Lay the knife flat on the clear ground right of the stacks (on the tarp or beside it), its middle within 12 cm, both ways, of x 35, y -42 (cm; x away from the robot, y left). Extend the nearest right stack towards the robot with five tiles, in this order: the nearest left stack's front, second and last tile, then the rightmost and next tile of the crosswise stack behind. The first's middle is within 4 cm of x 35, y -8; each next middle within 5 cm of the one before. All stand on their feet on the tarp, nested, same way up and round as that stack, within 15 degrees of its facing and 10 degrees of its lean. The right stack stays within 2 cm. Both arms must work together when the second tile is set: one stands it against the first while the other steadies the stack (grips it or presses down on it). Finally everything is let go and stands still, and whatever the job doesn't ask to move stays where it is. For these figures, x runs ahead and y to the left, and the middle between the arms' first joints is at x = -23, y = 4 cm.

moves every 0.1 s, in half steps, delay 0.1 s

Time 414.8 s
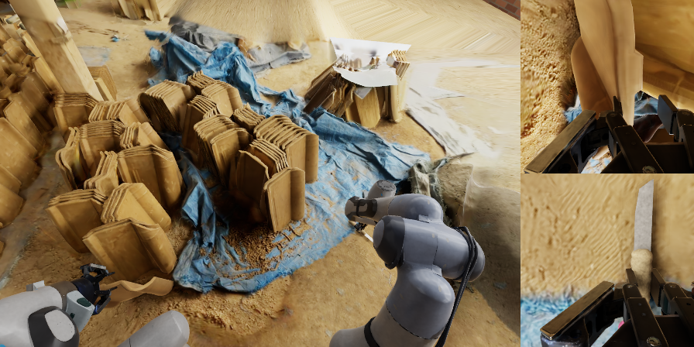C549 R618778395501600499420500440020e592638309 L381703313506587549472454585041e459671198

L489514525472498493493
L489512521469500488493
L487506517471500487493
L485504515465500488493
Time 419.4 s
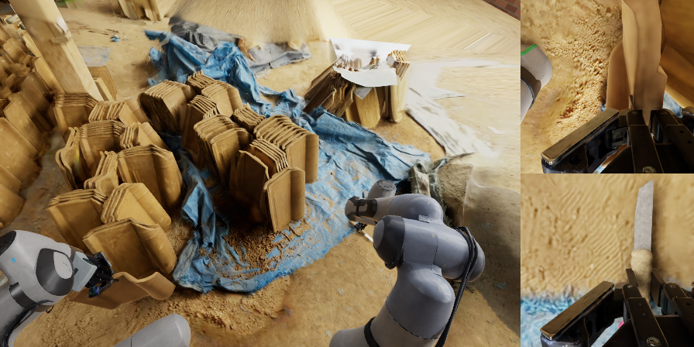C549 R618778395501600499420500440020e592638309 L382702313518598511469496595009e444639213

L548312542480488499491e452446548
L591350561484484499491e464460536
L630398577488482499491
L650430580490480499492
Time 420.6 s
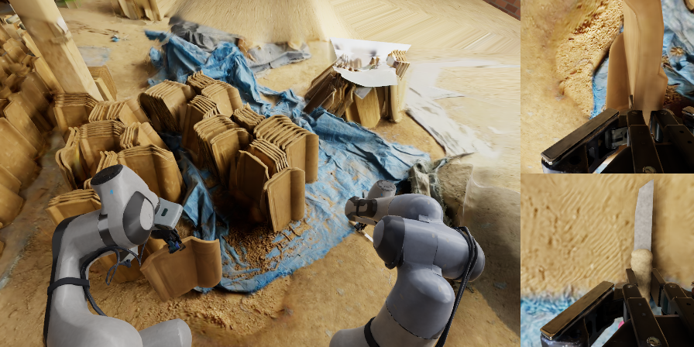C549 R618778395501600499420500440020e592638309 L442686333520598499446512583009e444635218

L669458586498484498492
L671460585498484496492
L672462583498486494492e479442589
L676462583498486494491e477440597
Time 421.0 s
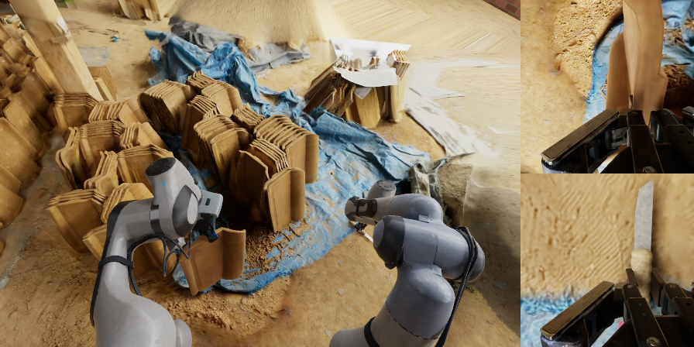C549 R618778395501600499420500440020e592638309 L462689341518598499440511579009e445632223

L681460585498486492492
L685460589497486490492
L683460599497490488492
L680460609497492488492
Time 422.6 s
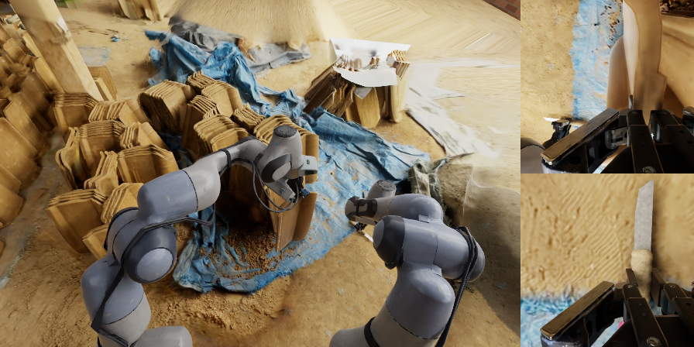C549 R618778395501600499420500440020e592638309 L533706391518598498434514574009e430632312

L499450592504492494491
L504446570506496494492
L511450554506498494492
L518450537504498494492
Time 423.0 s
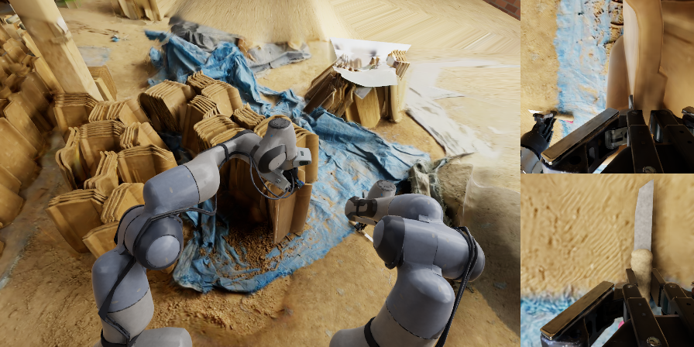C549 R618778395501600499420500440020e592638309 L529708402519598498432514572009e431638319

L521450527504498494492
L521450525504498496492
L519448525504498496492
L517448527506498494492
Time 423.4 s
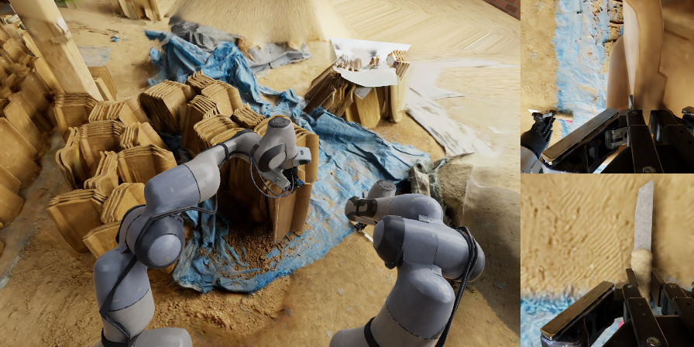C549 R618778395501600499420500440020e592638309 L530708402518598498432514572009e431639320

L518448529506498494492
L516450529506496494492
L512454529504496494492
L509462526504496494492
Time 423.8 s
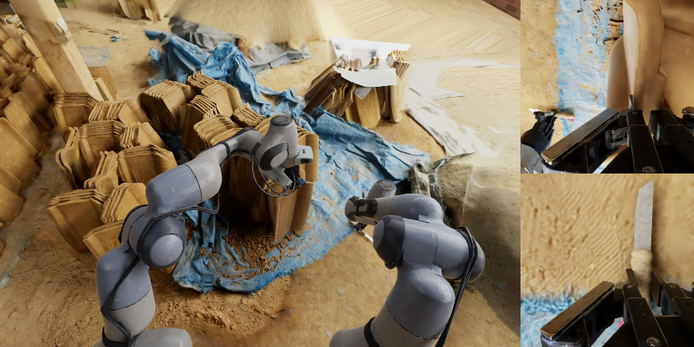C549 R618778395501600499420500440020e592638309 L531706402518598498433514573009e432639320

L505470522504496494492
L503482514502496496492
L500492504
hold
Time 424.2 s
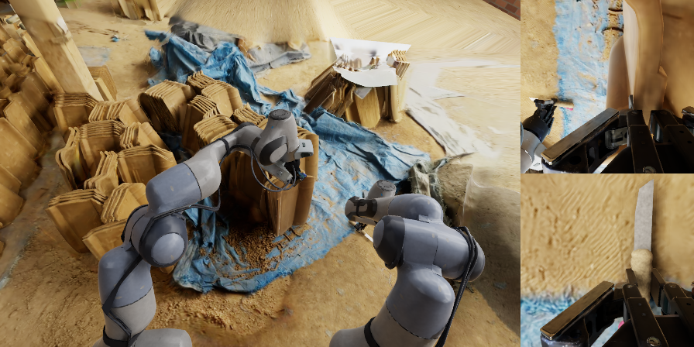C549 R618778395501600499420500440020e592638309 L532701406521598500432514572009e433640321

L500504494
L500502494
L498502496
hold
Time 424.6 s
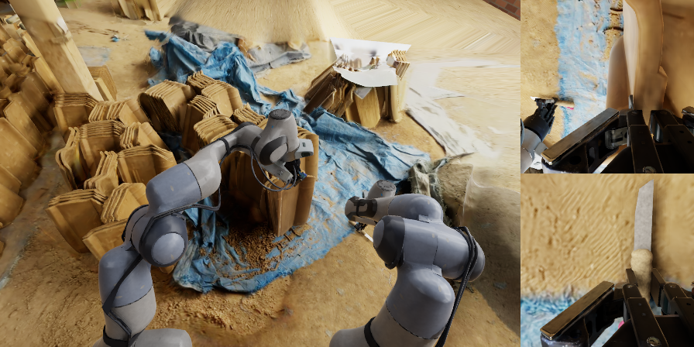C549 R618778395501600499420500440020e592638309 L533701405521598500432515571009e433641321

L496502498
L496502498
R500500500500500500520 L496502498
R500500500500500500520 L498502498502500498492
R500500500500500500520 L500504496
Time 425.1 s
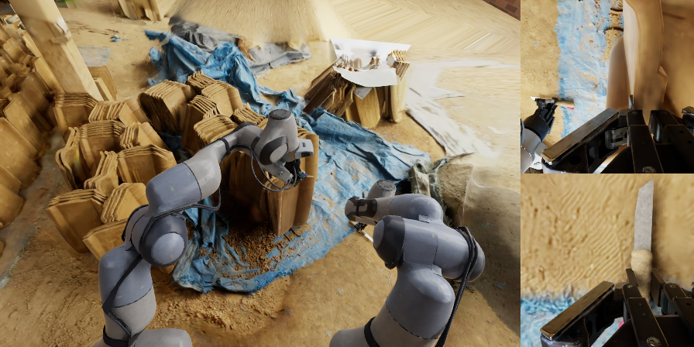C549 R618778395501600499420500440024e592638309 L532701405521598499432515571009e433641321

R500500500500500500512 L502504496504500494492
R500494500 L504502496504500492492
R498486500 L502502496503500490492
R498466500 L496504500504500492492
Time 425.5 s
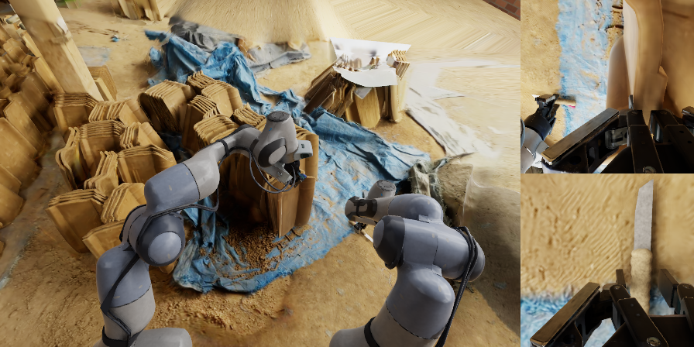C549 R618778395501600500420500440039e592638308 L533703405524597500432517572009e431640321

R498448498 L490508505502500494492
R498428496 L485510511
R495414490 L483510515
R493428488 L489504513
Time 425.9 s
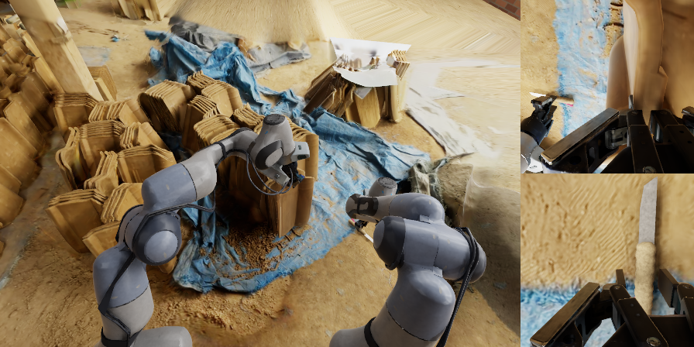C549 R619773397502600500420501440039e591636307 L531705407525597501431517571009e429640321

R491432484 L495504510
R489440485 L502504508502504496492
R487446483 L504506506502504496492
R487458485 L506506506502504496492
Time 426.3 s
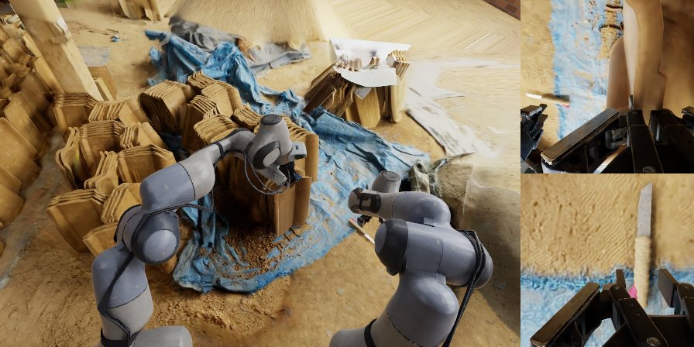C549 R620765397502600500420502440039e590633303 L529706408525597501431517570009e428640322

R485468485 L506508506502504496492
R485478485 L506510506502504496492
R485484485 L504510506502504496492
R485486485 L504512506502504496492
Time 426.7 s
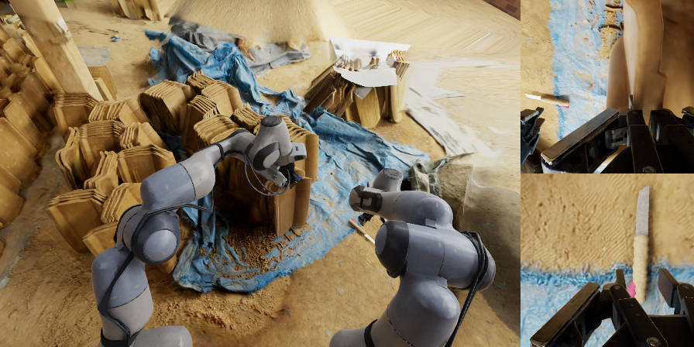C549 R620762397502600500420502440039e589632302 L529708408525597501431517570009e428640322

R485486485 L504512506502504496492
R487486487 L504512506502504496492
R489488489 L504512506502504496492
R492494490 L504512506502504496492
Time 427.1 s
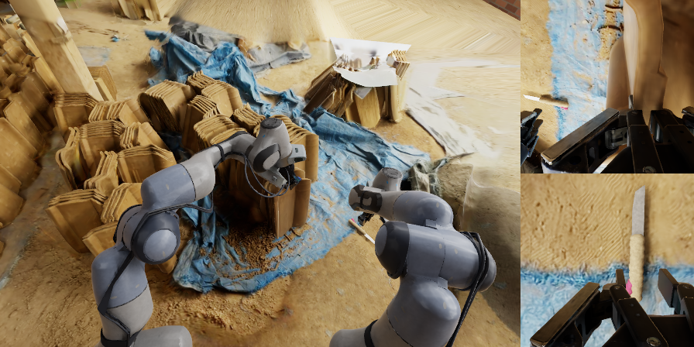C549 R619761396502600499420501440039e589631301 L529709407525597501431517570009e428640322

R496498492 L506514506502504496492
R498502496 L506518506502504496492
L506518506502504496492
R502504502 L506518506502504496492
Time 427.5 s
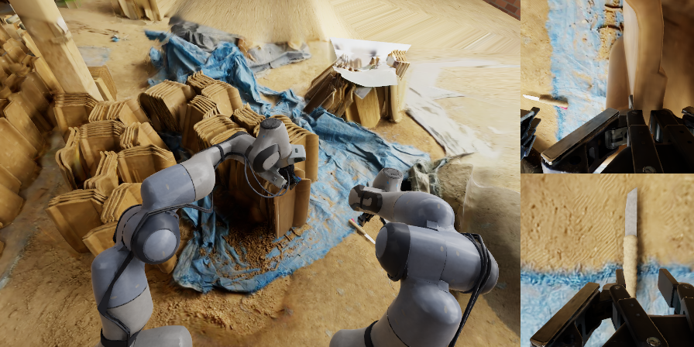C549 R618760394501600499420500441039e588630300 L529709408525597501431517570009e427640322

R504502504 L506518504502506496492
R504502504 L506518504500506496492
R502502504 L504518502
R500502504 L504518502
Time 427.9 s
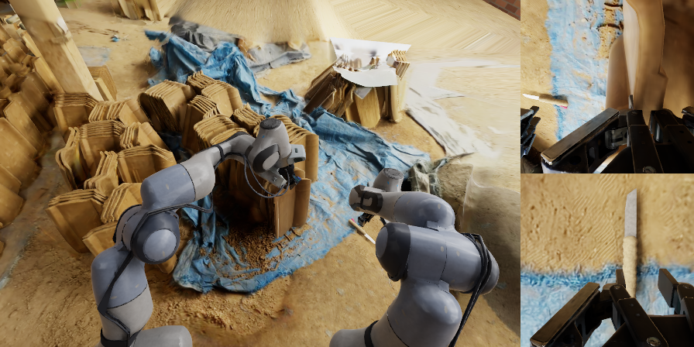C549 R618760394501600499420500440039e588630300 L529709408526597502431517571009e427640322

R500502506 L504518502
R500502506 L504518500
R500502504 L504518496
R502502504 L504518494
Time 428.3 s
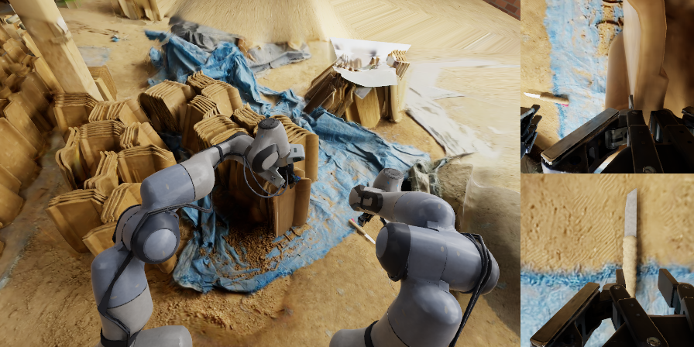C549 R618760394501600499420500440039e588630300 L530709409528596502433518572009e427640322

R502502504 L504518492
R502502504 L503516490
R502502504 L503516490
R500502502 L503516490
L503516490
L503516490
L503518490
L503516490
L503516490
L503516490
L503516490
L503516490
L503516490
L503516490
L503516490
L503516490
L503516490
L503516490
L504514492498500502514
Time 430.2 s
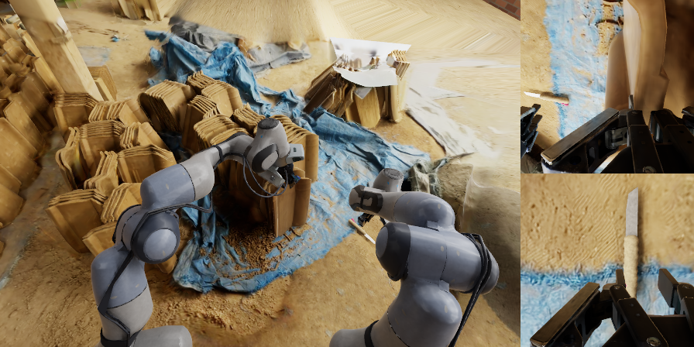C549 R618761394501600499420500440039e588631300 L529709410528596502433518572009e427640322

L502510492498500502509
L502504494498500502509
L496500496
L490496499
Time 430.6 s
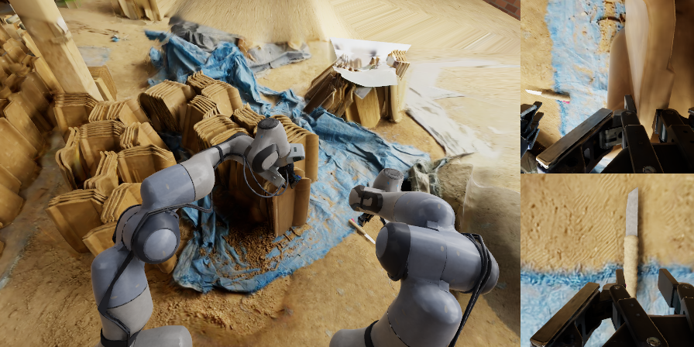C549 R618761395501600499420500440039e588631300 L530709410529596503433518572018e427640322

L488488501
R500492502500500500460 L484480507496500504500
R498484504500500500460 L480476509496502506500
R494458506500500500462 L476472507494502508500
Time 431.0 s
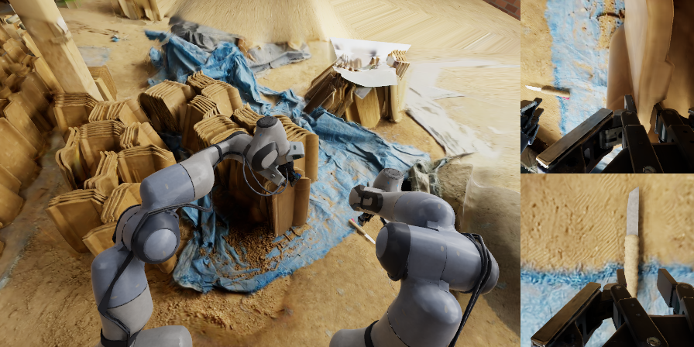C549 R618760395501600500420501440021e588630300 L530706412530595504433519572018e427640322

R490436507498500502479 L478468503494502508500
R484398505496500502495 L484458495494502508500
R480366503 L489450489494502506500
R476334503 L472450459494502508500
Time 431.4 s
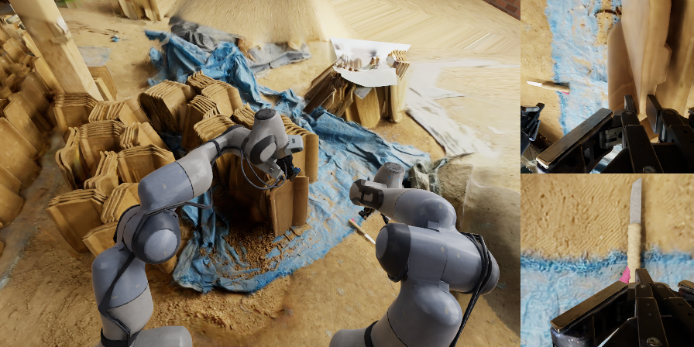C549 R617753399500600500420500440000e587630299 L529700413530595504433518572018e428640321

R474314503 L451452434494502508500
R464310506 L411462402495500510500
R456314508 L376476380497500512500
R446342511500494502500 L336496380505502520523e489376284
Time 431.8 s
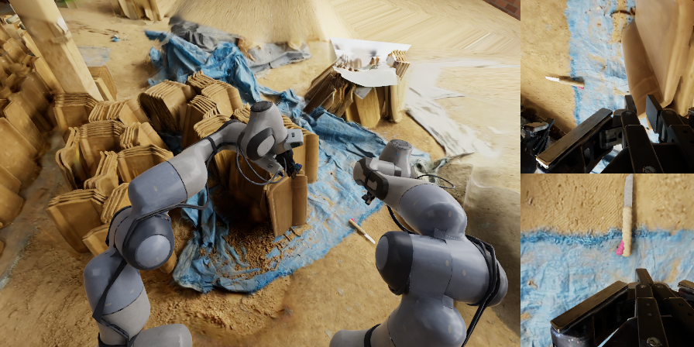C549 R613724403500600500421500439000e583625292 L527688403536593500436525573018e426632311

R439368513504486506500 L318516395511504527523e561388243
R456420504502488504500 L338540428514500531522
R462446500505474510500 L329542447520498535509
R466458498509462514500 L323528451524502533500
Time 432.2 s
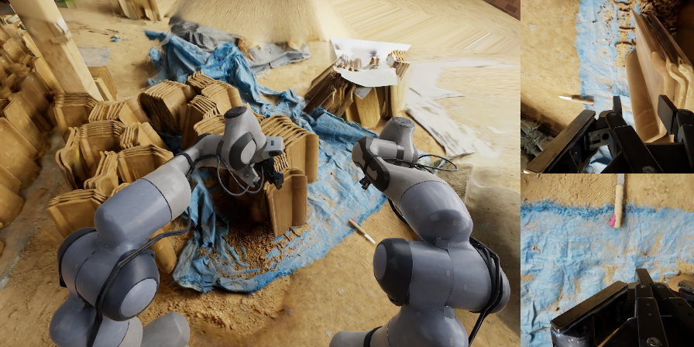C549 R604708407496600504426500432000e581623288 L508687391533595501439520577041e428620285

R460456500513450519500 L309518452525506529500e628506301
R456448500515446519500 L297510446525508529500e605520318
R450446501517444519500 L296506436523508527500
R444448499517444519500 L306506428519510525500
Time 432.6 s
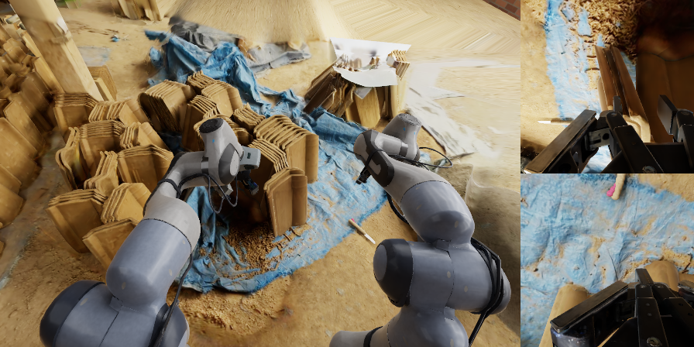C549 R598704411485598510445500417000e581623288 L485689388525596512442505581041e441619264

R438452499517444521500 L316510423517512521500
R436456501517444521500 L324512423515514517500
R436458503517442521500 L328514425515516515500
R436460505515442521500 L332514426515516515500
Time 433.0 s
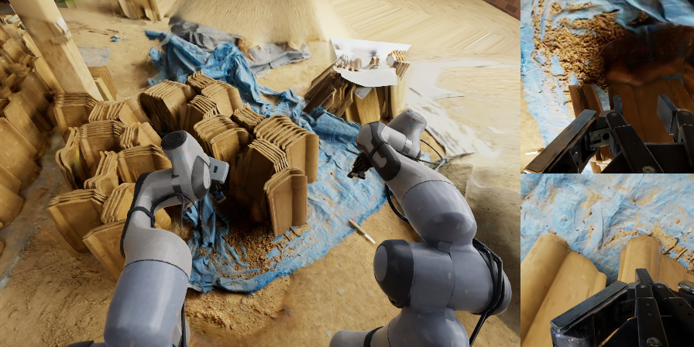C549 R587697414468594514476507403000e581623288 L453688381516596524448488585041e447623246

R436464511515442521500 L336516428517516515500e496528412
R437468517515442521500 L338516428517516515500e492526418
R437472521515442521500 L338518426515516517500
R437472523515442523500 L336520424513518519500
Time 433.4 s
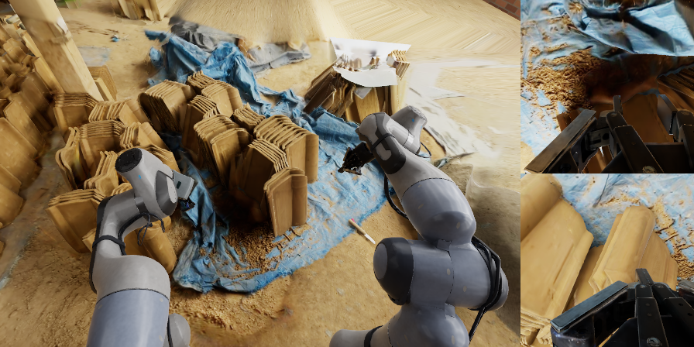C549 R575691416454588512505516401000e582625291 L428687375513593535455474586041e447626236

R437474523515440523500 L336520426511518519500
R439474523517440523500 L338520428511518519500
R437480523515444523500 L344522430511516517500
R435484521513448521500 L350524434509516518500e474508469
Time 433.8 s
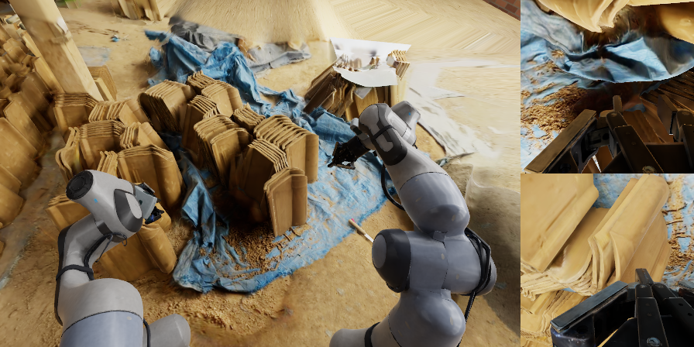C549 R565687419441581505533529410000e584629298 L402687368510589545465461585041e445628230

R421496522507466514500 L369536437503512514500e473502479
R405504523502480508500 L387546442499510510500
R401512517498492502500 L413556450494508508500
R403518513 L428564458492506506500
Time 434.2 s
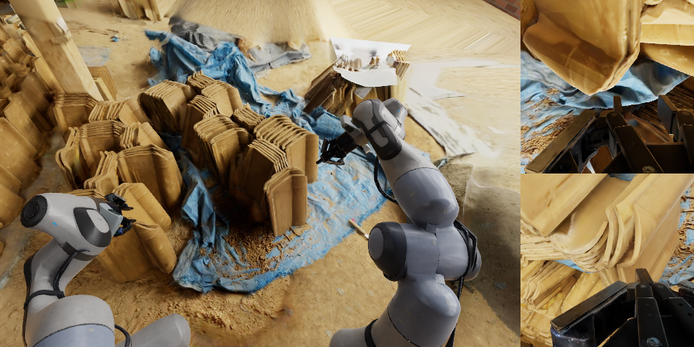C549 R552687423435576499544536417000e585633305 L382689361507586551470453583041e442628228

R420518510 L444564465488506505500
R438518507496504498500 L452562468486504503500
R462516504494504498500 L463552476486504503500
R478516499494504498500 L471542479486504503500
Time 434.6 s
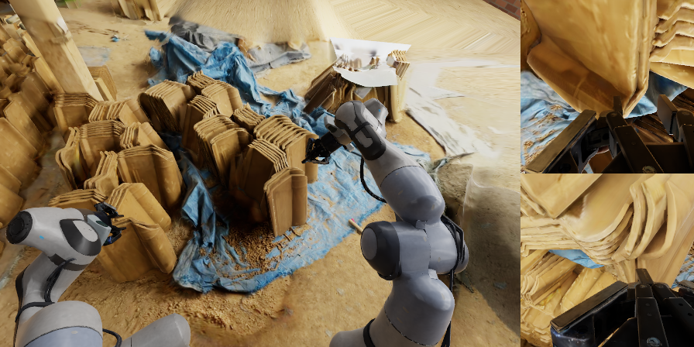C549 R540689425435576498545537419000e582634307 L375695358506585551470452583041e440627228

R490512499494506496500 L483534483486504503500
R494510498494506496500 L489530485486504503500
R496506496494506496500 L493526484486504503500
R496506496494506496500 L493526484486504503500
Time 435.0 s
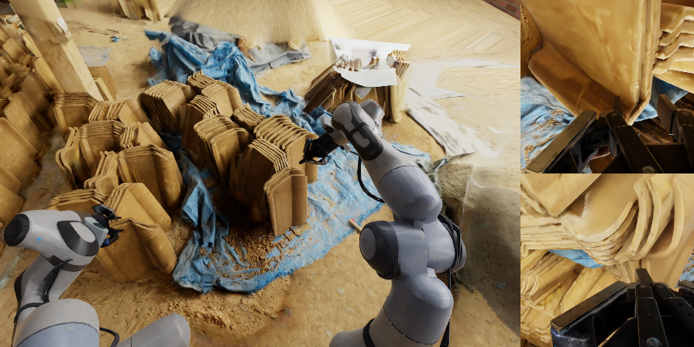C549 R539690425435576498545536418000e582634307 L373696358506586551470453583041e439627229

R498506496494506496500 L495526484486504503500
R498506496496504496500 L495526484486504503500
R498506496496504496500 L497522486488504501500
R500506496 L499516490492502498500
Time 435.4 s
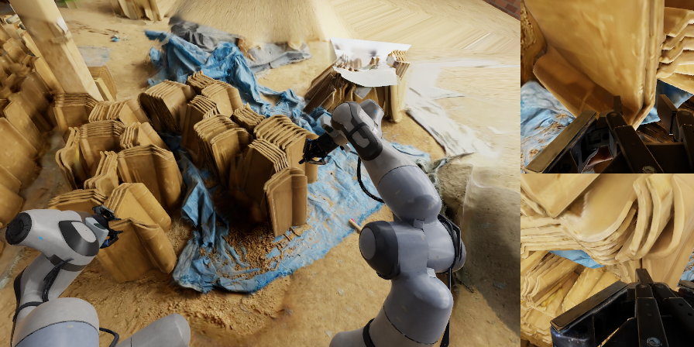C549 R538690425435576498544535417000e581634307 L372698357505588548472455585041e439626230

R502506496 L500506494
R506506496
R506506496 L502494500
R506506496 L502492502
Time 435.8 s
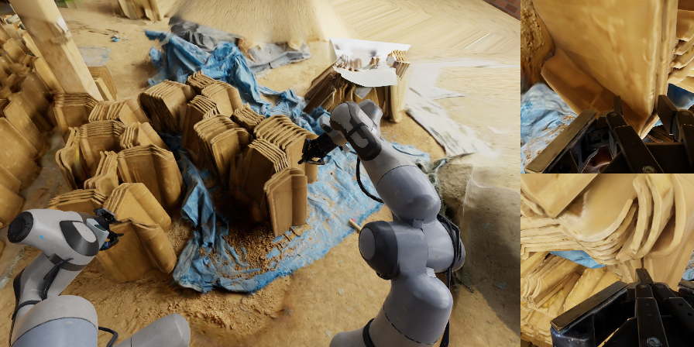C549 R538690425435576498543534416000e581634307 L372700356506589546473457586041e438626231

R506504496 L500492502
R506502498 L500494502
R504498498 L500496500
R502498498
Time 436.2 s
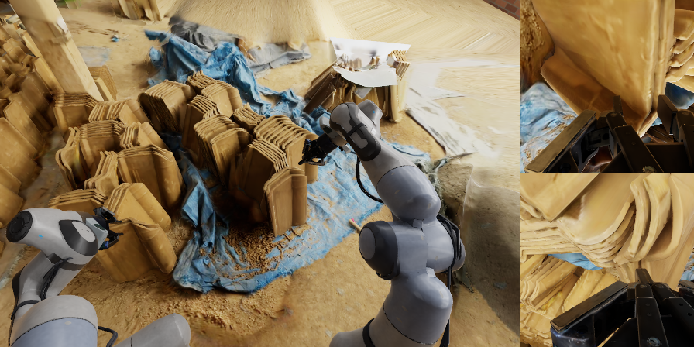C549 R538691425436577498543534416000e581634307 L372699356506588546473457586041e438626231

R502496498
R502496498
R500496498
R500496498
R500496498
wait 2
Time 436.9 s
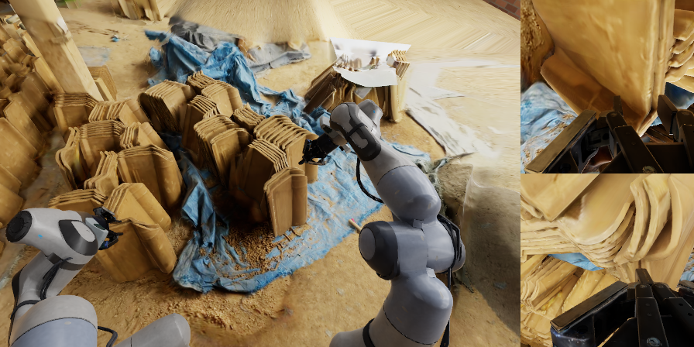C549 R538690425436577498543534417000e581634307 L372699356506588546472457586041e438626231

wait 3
L502502502
L502504502502500502500
L500510506506498502500
L500518508510498503500
L501524512512498505500
L505528514514498503500
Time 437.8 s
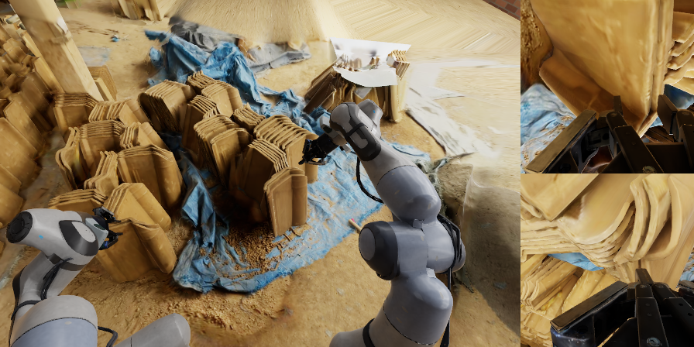C549 R538691425436577498544534417000e581634307 L371700356505588547472456585041e438626231

L509524514514500503500
L511520513514500501500
L513516511514502501500
L512514509512502499500
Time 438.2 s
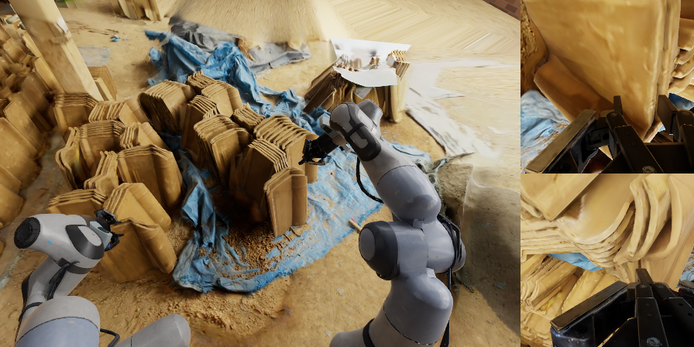C549 R538691425436577498544534416000e581634307 L371703357502587549471453584041e438626230

L512514507510502499500
L510512507510504499500
L510514507510504499500
L512514505510504499500
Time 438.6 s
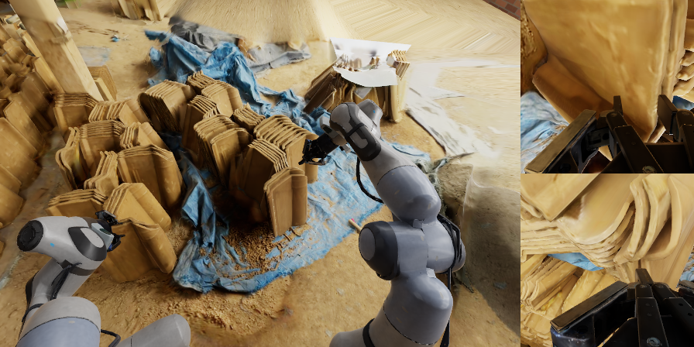C549 R538691425436577498544534416000e581634307 L371705357502587550471453583041e437626230

L512518501508504500500
L514518497508502500500
L519516477508502500500
L524514457508502500500
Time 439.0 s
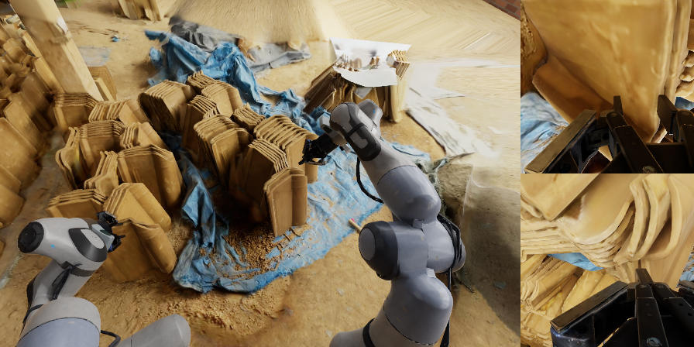C549 R538691425436577498544534416000e581634307 L371705357502586550471452583041e438626229

L528512430508502500500
L531512406506504500500
L532512390506504500500
L528512382
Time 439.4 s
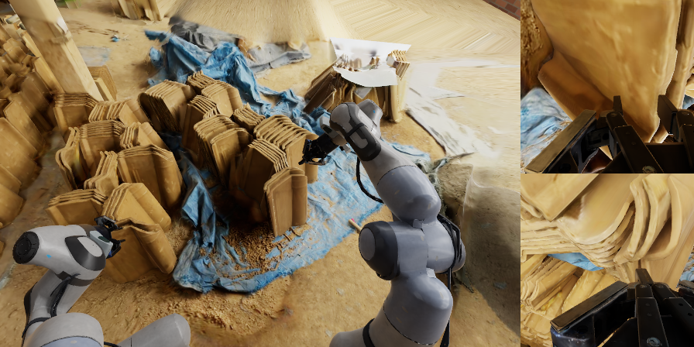C549 R538691425436577498544534416000e581634307 L374704349504585552470451582041e444633222

L522516389
L521520399502502504500
L520514427502504506500
L520506451502504504500
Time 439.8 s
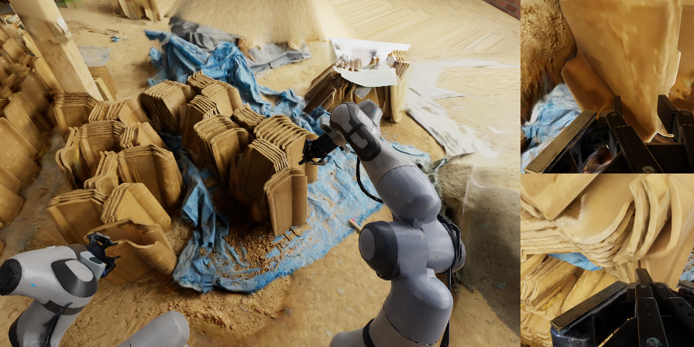C549 R538691425436577498544534416000e581634307 L375703334503585552469451582041e454644214

L515496477502504504500
L510488493504504504500
L503490512500504502500
L497492524494504500500
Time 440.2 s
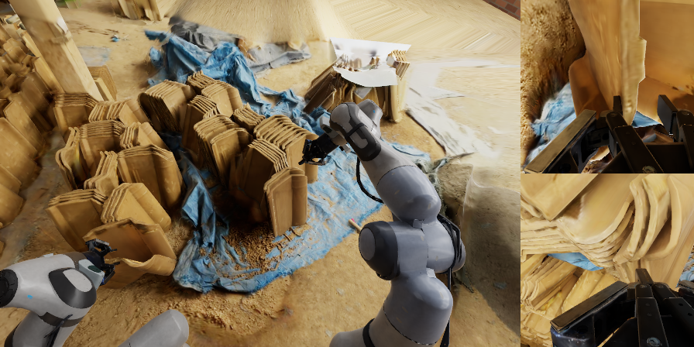C549 R538691425436577498544534417000e581634307 L376703331503585552470451582041e459648213

L496498534484504497500
L494504538476504493500
L492506538476502491500
L492512536471502489493
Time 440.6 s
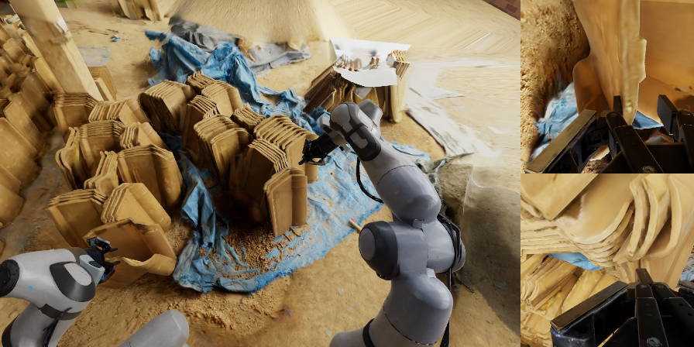C549 R538691425436577498544534417000e581634307 L376703333505589546469458585041e456643216

L492518530469502490493
L493518524472502491493
L495518522469502490494
L497518518465502488494
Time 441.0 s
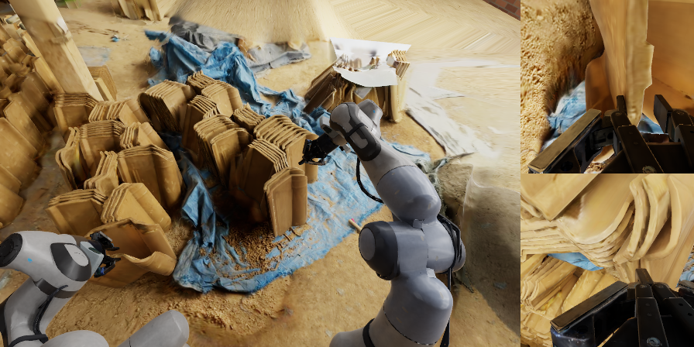C549 R538691425436577498544534417000e581634307 L376705334510594533467472590034e449633224

L497516518465502488488
L495514522469502490493
L493510524480504493491
L493508524488504497500
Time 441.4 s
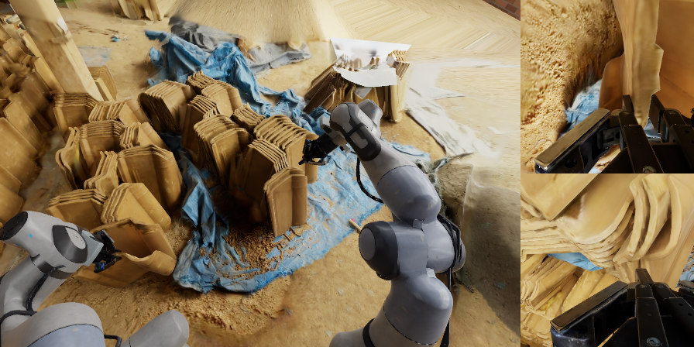C549 R538691425436577498544534417000e581634307 L376707334515597519466487593022e445627231

L497504520494502498500
L499502516
L501500512
L503500512
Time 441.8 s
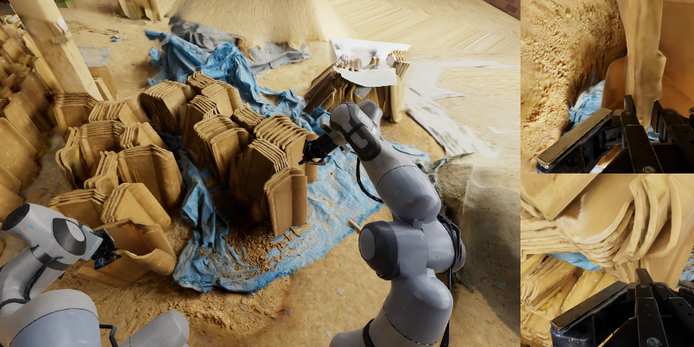C549 R538691425436577498544534417000e581634307 L375707335516597516466491594019e442625235

L503500512
L501500512
L501502510
L500502508
